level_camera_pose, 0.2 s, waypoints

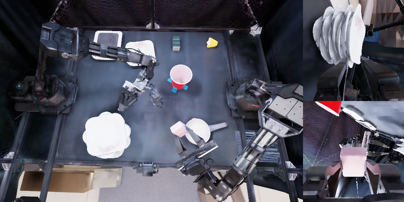R 100 612 112, -47 8 88, -76 46 -45, 35. L -126 662 215, -51 34 -79, -20 -94 -28, 20. Camera 805, -1 94 35, 100 1 0
R525653278453508588424546455035 L469665304449534421480406472020

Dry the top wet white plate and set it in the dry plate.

R525653278453508588424546455000 L467668303449535421481406471019
